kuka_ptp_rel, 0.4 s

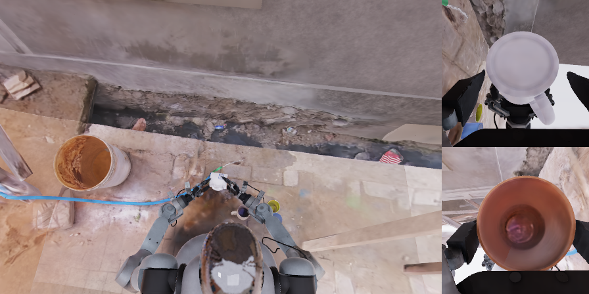R joints -57 67 -7 72 102 -23 -28, 459 31 256, 61 79 -4, -9 1 -100, 84. L joints 64 -59 -7 -74 -101 34 33, 444 93 260, 62 -78 -6, 8 -1 100, 92. Camera 75 22 1609, 40 1 -92, 3 -100 0

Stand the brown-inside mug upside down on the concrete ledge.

R: GRIP(42.9)
L: PTP_REL {A1 -3.31, A2 1.32, A3 5.99, A4 0.81, A5 -3.85, A6 -3.56, A7 -0.55}
